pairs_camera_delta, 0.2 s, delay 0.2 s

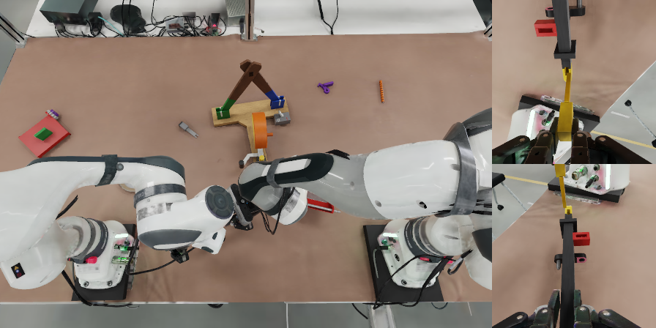R -64 192 827, -63 54 56, -43 -84 33, 16. L -228 240 716, -51 47 72, 40 87 -28, 14. Camera 934, -1 -35 -94

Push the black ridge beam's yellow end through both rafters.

R: position x=+0 y=+3 z=-1 rotation rx=-0.1 ry=-0.3 rz=-0.4 grip=-16 | L: position x=-4 y=-2 z=-5 rotation rx=-0.5 ry=+0.7 rz=-0.6 grip=-14
